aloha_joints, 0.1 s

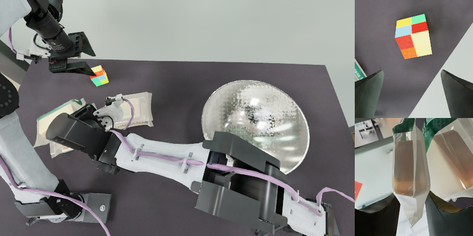R joints 74 139 106 7 21 106, 217 337 113, 58 70 -41, -34 -26 -91, 32. L joints 6 126 114 -75 -1 -96, 444 326 100, 5 2 -100, 98 21 5, 82. Camera 55 0 561, 39 4 -92, 4 -100 -2
[0.112, 2.207, 1.988, -1.306, -0.011, -1.673, 0.94, 1.293, 2.427, 1.850, 0.119, 0.374, 1.843, 0.37]

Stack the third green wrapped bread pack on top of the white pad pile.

[0.133, 2.267, 2.041, -1.337, 0.017, -1.844, 0.94, 1.293, 2.448, 1.860, 0.132, 0.356, 1.822, 0.33]
